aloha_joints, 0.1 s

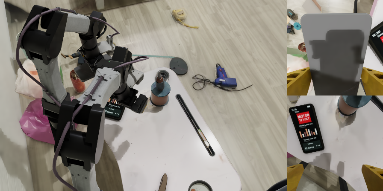R joints 55 105 79 -53 6 15, 233 127 413, 20 11 -97, 62 -78 4, 94. L joints 46 98 52 -43 2 36, 192 375 332, 4 1 -100, 18 -98 0, 76. Camera 73 -411 1346, 20 49 -85, 92 -38 0
[0.808, 1.704, 0.907, -0.744, 0.029, 0.632, 0.81, 0.954, 1.828, 1.373, -0.919, 0.112, 0.269, 1.00]

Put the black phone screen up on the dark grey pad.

[0.875, 1.734, 1.008, -0.782, 0.073, 0.837, 0.37, 1.008, 1.967, 1.504, -0.896, 0.084, 0.259, 1.00]
